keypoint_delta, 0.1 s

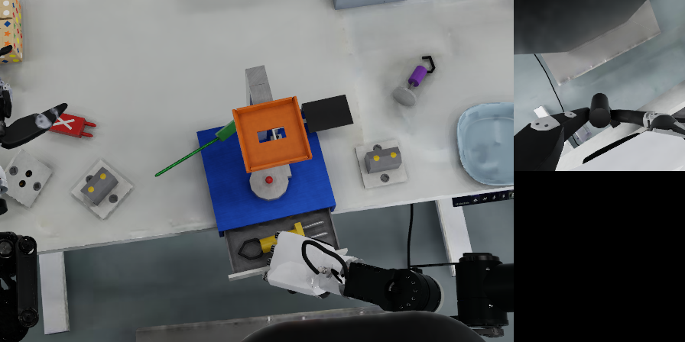R 58 1146 159, -6 99 -15, -93 0 38, 18, tips -15 125 191, -16 171 200, -26 128 150, -48 134 144, -69 139 137. L -311 952 422, 69 7 72, -67 -28 68, 97, tips 56 96 192, 55 213 197, 60 136 146, 80 139 136, 101 145 128. Camera 1181, 0 96 29, 100 0 0

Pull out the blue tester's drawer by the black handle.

R502500487484500507516500494t500500500i500500500 L500500500503501497497499503
